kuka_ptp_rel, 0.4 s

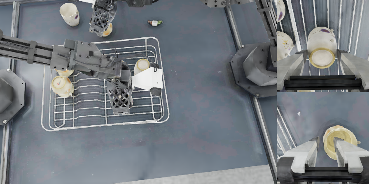R joints -24 38 -21 -1 48 2, 225 93 76, 15 37 -92, 92 -38 0, 26. L joints -8 21 2 2 65 -5, -60 29 89, 0 -3 -100, -100 7 0, 53. Camera -298 -9 794, 33 -2 -94, -11 -99 -2

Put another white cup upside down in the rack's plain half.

R: PTP_REL {A1 -0.01, A2 0.44, A3 0.03, A4 -0.01, A5 -0.42, A6 0.00}
L: PTP_REL {A1 -0.01, A2 -0.09, A3 0.20, A4 0.00, A5 -0.08, A6 -0.03}
L: GRIP(12.2)
